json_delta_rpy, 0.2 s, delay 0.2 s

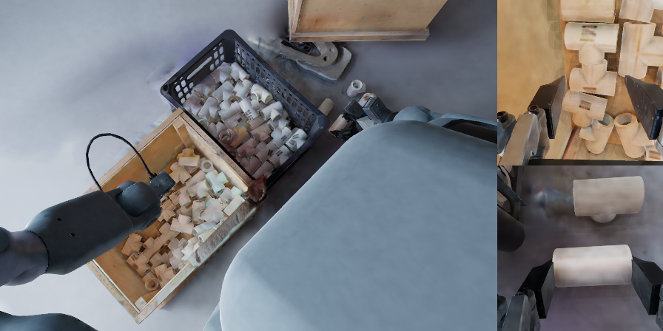R 187 -424 32, 49 6 -87, 12 -99 0, 60. L 402 136 99, 23 0 -97, -97 2 -23, 52. Camera 108 38 1188, 15 -15 -98, -70 -71 0

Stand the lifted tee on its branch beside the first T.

{"right": {"position": {"x": -0.1, "y": -0.1, "z": -2.1}, "grip": 0.19}, "left": {"position": {"x": 2.8, "y": 0.0, "z": -11.6}, "rotation": {"roll": 0.0, "pitch": 0.3, "yaw": -0.1}, "grip": 0.52}}
